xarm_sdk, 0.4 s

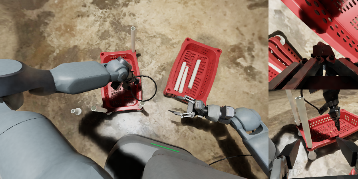R 266 37 295, 2 93 -37, 100 -3 -5, 71. L 389 238 146, 22 -32 -92, 46 86 -19, 0. Camera 156 204 903, 22 6 -97, 26 -97 0
right.set_servo_cartesian([266.0, 36.6, 295.3, -172.9, -68.3, 81.4])
right.set_gripper_position(592)
left.set_servo_cartesian([389.0, 237.5, 146.2, -168.2, 19.8, 155.9])
left.set_gripper_position(0)

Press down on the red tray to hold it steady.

right.set_servo_cartesian([256.9, 69.3, 292.7, -175.7, -69.0, 89.5])
right.set_gripper_position(589)
left.set_servo_cartesian([363.1, 293.1, 124.2, -169.9, 19.2, 153.7])
